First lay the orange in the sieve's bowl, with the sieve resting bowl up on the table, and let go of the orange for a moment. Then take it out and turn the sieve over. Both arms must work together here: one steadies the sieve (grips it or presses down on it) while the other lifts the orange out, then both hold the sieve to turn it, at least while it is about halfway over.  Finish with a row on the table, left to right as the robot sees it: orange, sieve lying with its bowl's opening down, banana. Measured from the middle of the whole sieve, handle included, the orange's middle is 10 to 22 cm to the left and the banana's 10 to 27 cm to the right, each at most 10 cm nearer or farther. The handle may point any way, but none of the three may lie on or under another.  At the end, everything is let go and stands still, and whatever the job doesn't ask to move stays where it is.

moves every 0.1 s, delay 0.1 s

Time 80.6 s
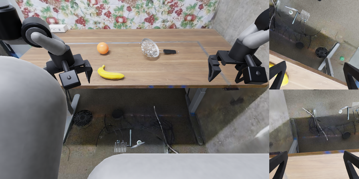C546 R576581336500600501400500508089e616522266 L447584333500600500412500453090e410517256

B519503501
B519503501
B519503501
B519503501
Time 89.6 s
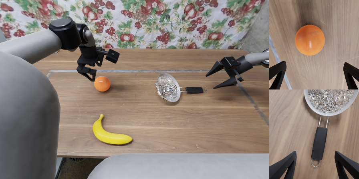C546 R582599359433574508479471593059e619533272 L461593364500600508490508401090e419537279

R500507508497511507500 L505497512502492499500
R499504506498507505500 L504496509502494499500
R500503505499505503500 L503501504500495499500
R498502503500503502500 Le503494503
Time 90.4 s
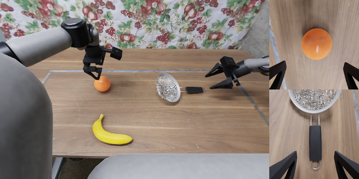C546 R583602361429569513492474596059e619535272 L462593368500599510500510401090e422535283

hold
hold
L499509500
L499519501
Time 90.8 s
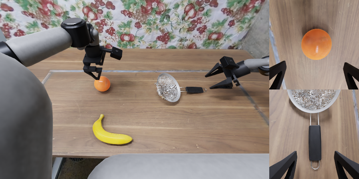C546 R583602361429569514493473596059e619535272 L462593368500599511500511401090e422535283

L497534500
L498544499
L499542500
L501535501
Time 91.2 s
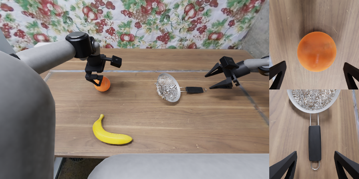C546 R582602361429569514493473596059e619535272 L461605369500599511502511401090e423540284

L502524502
L502518501
L501511500500501501494
L500506499500501501494
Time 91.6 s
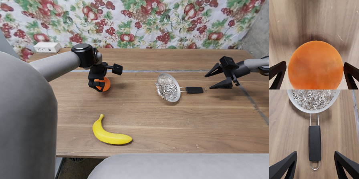C546 R582602361429569514493473596059e619535272 L461614370500599510502510401088e424546285

L501502500500501500488
L500500500500501500488
L500500500500501500488
L500500500500501500488
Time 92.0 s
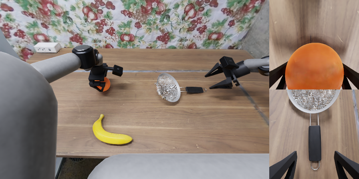C546 R582602361429569514493473596059e619535272 L461615370500599510501510401072e424546285

L500500500500501500488
L500500500500500500488
L499500500500500500494
L499500500500500500494
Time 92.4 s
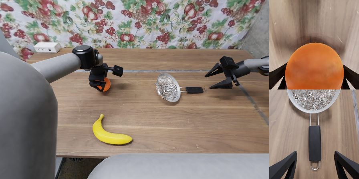C546 R582602361429569514493473596059e619535272 L461615370500599510500510401070e424546285

L503489499500501501494
L507478499500503501504
L515459498500505501500
L520445498501506502500
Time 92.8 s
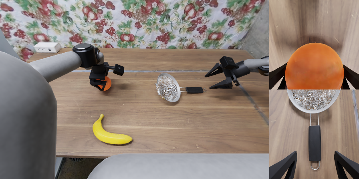C546 R582602361429569514493473596059e619535272 L464609369500599510496510401070e424543286

L529442496501508502500
L537445493501510502500
L545454490501512503500
L553458489501514503500e518468513
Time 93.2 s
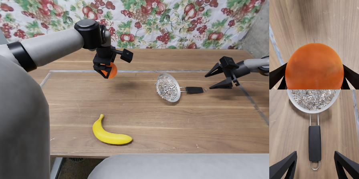C546 R582602361429569514493473596059e619535272 L475591368498599511485511402070e426535287

L557466488501515503500e523468516
L558467489502514503500
L561476489503514503500
L563487485501514504500
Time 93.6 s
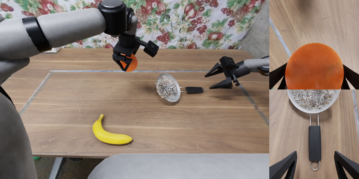C546 R582602361429569514493473596059e619535272 L497579363496599514465512407070e435526294

L564496484501515504500e539483520
L564500485501515504500e542481519
L561502488502514503500
L560506488502514503500
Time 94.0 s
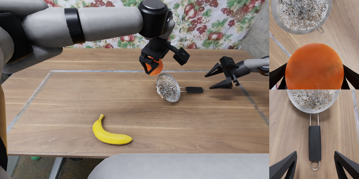C546 R582602361429569514493473596059e619535272 L525579357494599516445510417070e451522302

L549510488502512503500
L541509489501510502500e533490507
L528505493501507501500e525485502
L518501496501504501500
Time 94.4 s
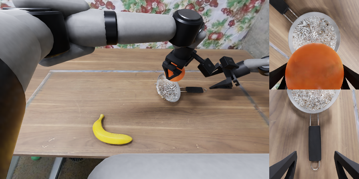C546 R582602361429569514493473596059e619535272 L540584353494598517435509425070e462522307

L510498498
L503499499
hold
hold
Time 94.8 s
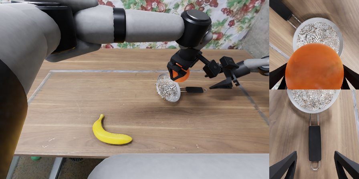C546 R582602361429569514493473596059e619535272 L543584353494598518433510426070e466521307

hold
L499509501
L497518503
L496533505500501501500
L495542506
L496544505e504519503
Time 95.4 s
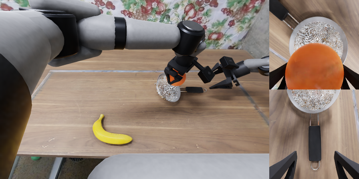C546 R582602361429569514493473596059e619535272 L542593355493598519433509427070e466524308

L498539506
L500530505
L501524503
L501519502
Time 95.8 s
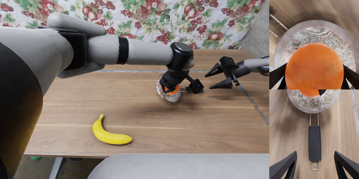C546 R582602361429569514493473596059e619535272 L540608357492598519433509426070e467531309

L501515502
L501508501500501500514
L502504500500501500511
L501500501501501500507
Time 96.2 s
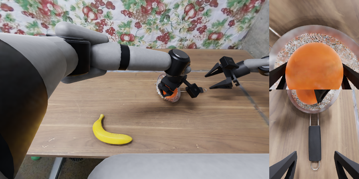C546 R582602361429569514493473596059e619535272 L540613358493598518433509427080e468535309

hold
L501491497
L502481496
L503472495
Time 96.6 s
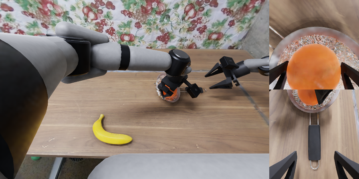C546 R582602361429569514493473596059e619535272 L541612358493598519431509428080e468534309

L501468496
L500472497
L499479497
L498489498
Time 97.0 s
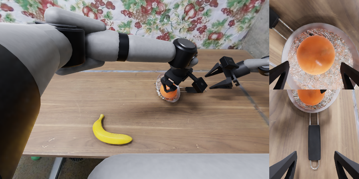C546 R582602361429569514493473596059e619535272 L542602356493598520431510428080e467529308

L499494500
L499497500
L499497500
L499497500
L500497499
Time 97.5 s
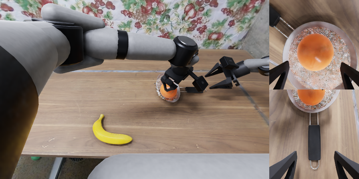C546 R582602361429569514493473596059e619535272 L542601356493598520431510428080e467527308

L499498500
hold
L500498500
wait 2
R493506501
R486512502
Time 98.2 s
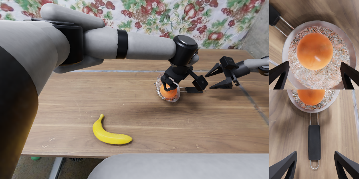C546 R582602362429569515493473596059e619537272 L541600356493598519432509428080e467527308

R475523502501499501500
R469528502502499502500
R470527501
R474523502
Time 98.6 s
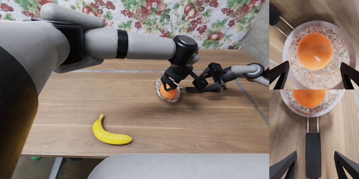C546 R573610363428568516494471596059e618541275 L541600356493598519432509428080e467528308

R482515503 L498508503
R486512502 L496517506
R494508501500500500494 L496526507
R497504500500500500494 L497530506
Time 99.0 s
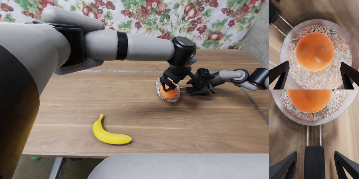C546 R566616364427567515493471595058e616546277 L540603357493598519433509426080e467529308

R501501500500500499488 L500526502
R501500500500500499488 L501520502
R501500500500500499488 L501511502500501500494
R502500500500500499488 L500506501500501500494
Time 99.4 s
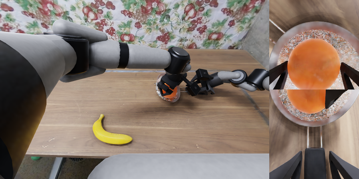C546 R565617364427567515493471595039e616546277 L539612359493598518433509426078e468534309

R501500500500500500488 L500503500501501500488
R500499500500500500488 L500503500501501500488
R501499500500500500488 L500503501501501500488
R500499500500500500494 L500503501501501500488
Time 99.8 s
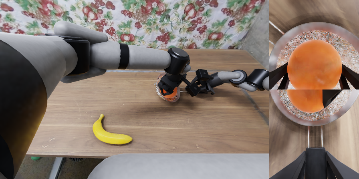C546 R565617364428567515493471595030e616546277 L540612359493598518433509426070e468534309

R501499500500500500494 L500502500500501500494
R500499500500500500494 L500502499500501500494
R500499500500500500504 L500501499500501500494
L500501499500500500504
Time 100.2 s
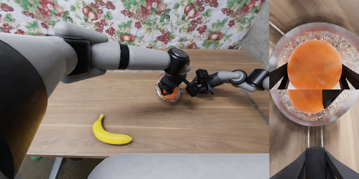C546 R565617364428567515493471595030e616546277 L540613359493598519432510427070e468534309

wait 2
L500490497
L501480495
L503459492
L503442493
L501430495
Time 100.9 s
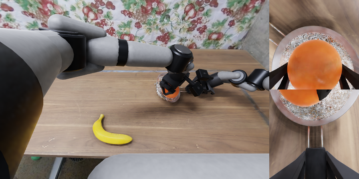C546 R565617364428567515493471595030e616546277 L541605355493598518431508428070e466530308

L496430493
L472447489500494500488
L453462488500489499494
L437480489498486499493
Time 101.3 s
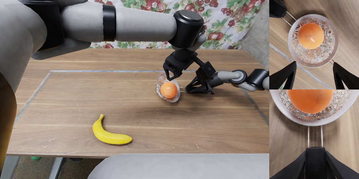C546 R565617364428567515493471595030e616546277 L536583350494598519434510426055e461518305

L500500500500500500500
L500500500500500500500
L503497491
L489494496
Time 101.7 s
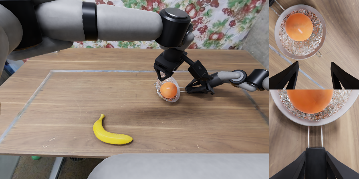C546 R565617364427567515493471595030e616546277 L529583347494598516437509423050e454516302

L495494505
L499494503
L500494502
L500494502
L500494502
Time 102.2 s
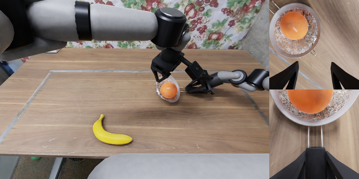C546 R565617364427567515493471595030e616546277 L527582347493599516438508422050e452516301

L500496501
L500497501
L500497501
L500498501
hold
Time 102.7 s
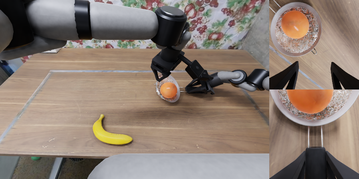C546 R565617364427567515493471595030e616546277 L527582348493598516438509422050e452515300

hold
hold
L506506504500500500528
L512514507500501501528
L523526510499502502516
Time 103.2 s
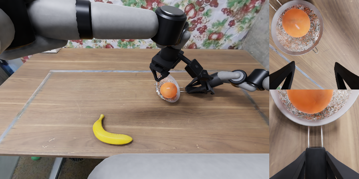C546 R565617364427567515493471595030e616546277 L528582350493598517439509421068e454516301

L530536511498503502500
L529535511498503501500
L527530508498503501500e531514510
L520522506499503501500e525507506
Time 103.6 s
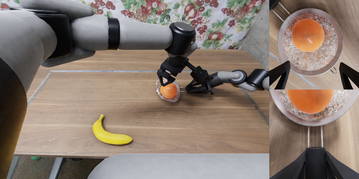C546 R565617364427567515493471595030e616546277 L537594356491598515439506421077e464523307

L516516502499503501500
L510508498
L504505497
L501503497
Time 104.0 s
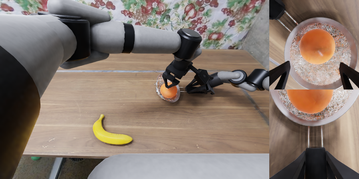C546 R565617364427567515493471595030e616546277 L541598358490598515438505422077e471525308

L501503498
L501503498
L501503497
L501502498
hold
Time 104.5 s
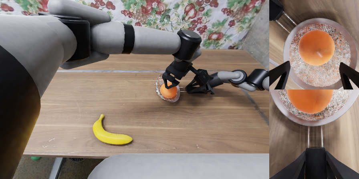C546 R565617364427567515493471595030e616546277 L541599357490598514437505422077e471525308

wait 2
L499504500
L499509500
L499517500
L499520501
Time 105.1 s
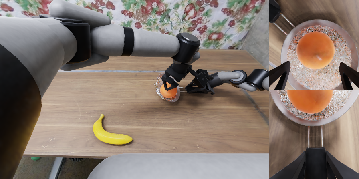C546 R565617364427567515493471595030e616546277 L541602357490598515437505423077e471527309

L499521501
L499519502
L500515502
L500512502
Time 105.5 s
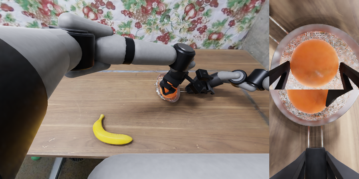C546 R565617364427567515493471595030e616546277 L540610358490598514437505423077e471531309

L500508501
L500506501
L501502501
L500501501
